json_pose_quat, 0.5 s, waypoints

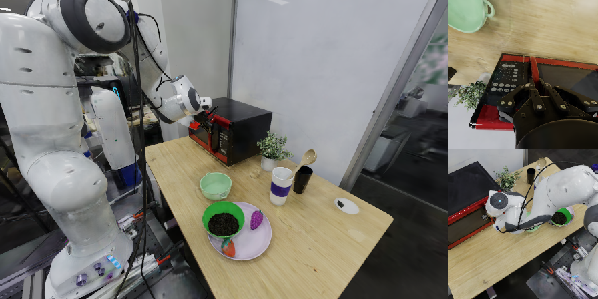R 603 222 200, 47 1 -88, -4 100 -1, 19. Camera 67 -484 606, 58 64 -51, 74 -68 0
{"arm": {"position": [0.603, 0.222, 0.200], "rotation": [0.242, -0.020, 0.970, 0.002], "gripper": 0.019}}

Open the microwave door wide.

{"arm": {"position": [0.562, 0.237, 0.200], "rotation": [0.242, 0.035, 0.970, -0.009], "gripper": 0.009}}
